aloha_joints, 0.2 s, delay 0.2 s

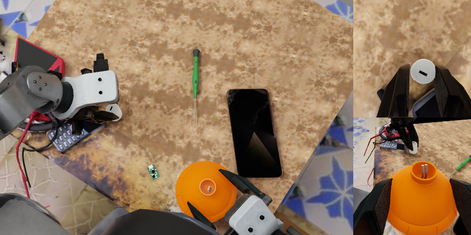R joints 2 -19 19 -33 -2 23 59, 168 27 126, 16 93 -33, 99 -16 3, 60. L joints 14 62 0 -6 -21 18 -45, 202 238 33, 40 -43 -81, -75 -67 -1, 22. Camera 83 22 754, 23 16 -96, 58 -81 0
[0.237, 1.078, -0.003, -0.110, -0.369, 0.321, -0.783, 0.27, 0.032, -0.334, 0.340, -0.570, -0.039, 0.406, 1.026, 0.73]

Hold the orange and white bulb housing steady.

[-0.039, 1.200, -0.119, -0.287, -0.409, 0.457, -0.938, 0.00, 0.031, -0.338, 0.342, -0.544, -0.044, 0.416, 1.025, 0.73]
